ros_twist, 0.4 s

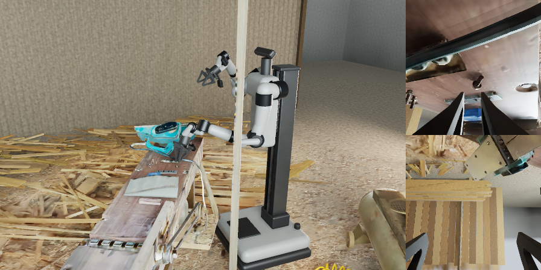R 282 -252 372, 80 0 -60, -1 100 -2, 89. L 526 78 36, 42 26 -87, -60 80 -5, 18. Camera 982 1775 818, -31 -89 -34, -94 33 0

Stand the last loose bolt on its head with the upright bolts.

right_twist: {linear: {x: 0.000, y: 0.000, z: 0.000}, angular: {x: 0.00, y: 0.00, z: 0.00}}
right_gripper: {position: 0.089}
left_twist: {linear: {x: -0.005, y: 0.002, z: -0.008}, angular: {x: 0.03, y: 0.00, z: -0.01}}
left_gripper: {position: 0.019}
